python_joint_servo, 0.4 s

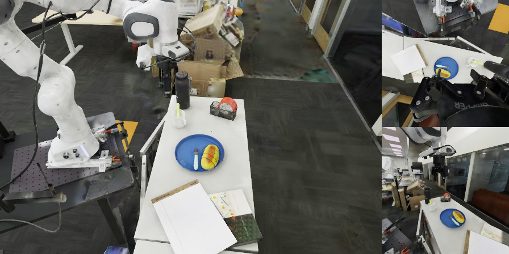R joints -9 -23 -5 -139 -5 114 4, 394 -116 360, -6 -2 -100, 30 95 -4, 88. Camera 164 -906 928, 29 67 -68, 92 -39 0
arm.servo_j([-0.163, -0.408, -0.092, -2.425, -0.084, 1.984, 0.062])
arm.gripper.move(0.088)

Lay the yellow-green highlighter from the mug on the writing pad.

arm.servo_j([-0.160, -0.349, -0.074, -2.400, -0.046, 1.981, 0.166])
arm.gripper.move(0.045)
